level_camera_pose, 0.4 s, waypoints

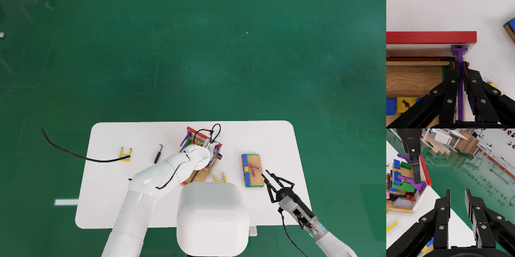R 321 1071 359, -55 11 83, 66 -55 52, 21. L 124 1232 534, 26 86 44, 86 0 -51, 6. Camera 1393, 1 88 47, 100 -1 0
R580768340445511583566445552021 L531808383526586544586500449006

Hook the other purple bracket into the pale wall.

L532809384526586543586500449000
